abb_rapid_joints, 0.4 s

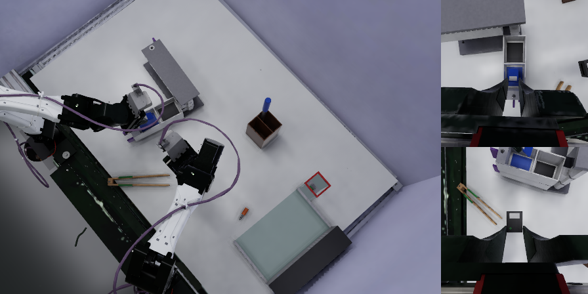R joints 24 92 70 -47 -42 -61, 270 -78 126, -5 72 -69, 100 7 0, 36. L joints -45 73 46 -19 -24 -23, 273 111 118, 74 -17 -65, -21 -98 1, 23. Camera 199 -348 1356, 15 18 -97, 75 -66 0
T_ROB_R: MoveAbsJ [24.5,92.4,70.1,-47.5,-42.0,-61.0], vmax, fine, tool0;
T_ROB_R: g_MoveTo 35.7;
T_ROB_L: MoveAbsJ [-44.7,73.3,46.5,-18.9,-24.2,-23.1], vmax, fine, tool0;
T_ROB_L: g_MoveTo 22.7;

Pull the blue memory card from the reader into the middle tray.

T_ROB_R: g_MoveTo 23.0;
T_ROB_L: MoveAbsJ [-45.0,74.1,43.0,-14.7,-24.4,-23.4], vmax, fine, tool0;
T_ROB_L: g_MoveTo 11.4;
